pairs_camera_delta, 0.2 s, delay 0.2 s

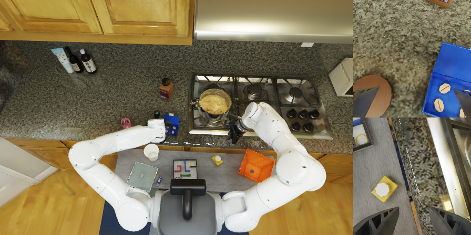R 289 107 1142, -23 43 87, 31 -82 48, 30. L -108 36 1233, -6 -8 99, 100 -7 5, 83. Camera 1172, -1 -51 -86

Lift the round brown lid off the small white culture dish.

R: position x=+0 y=+0 z=+0 | L: position x=-43 y=+23 z=+2 rotation rx=-5.9 ry=+3.1 rz=+4.0 grip=+1
